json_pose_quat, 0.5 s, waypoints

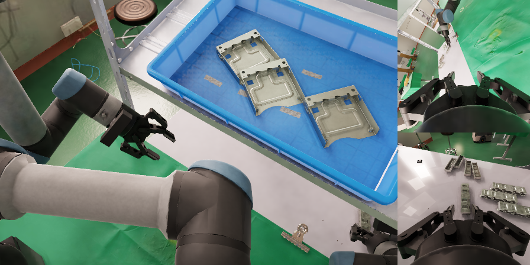R 835 -613 -80, 50 45 -74, 65 -76 -2, 47. L 458 -146 113, 49 -59 -64, -78 3 -62, 59. Camera 249 -602 846, 35 48 -80, 81 -58 0
{"right": {"position": [0.835, -0.613, -0.080], "rotation": [0.134, -0.876, -0.318, -0.337], "gripper": 0.047}, "left": {"position": [0.458, -0.146, 0.113], "rotation": [0.015, -0.553, 0.717, -0.424], "gripper": 0.059}}

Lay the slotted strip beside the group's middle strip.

{"right": {"position": [0.824, -0.630, -0.035], "rotation": [0.130, -0.875, -0.319, -0.341], "gripper": 0.060}}
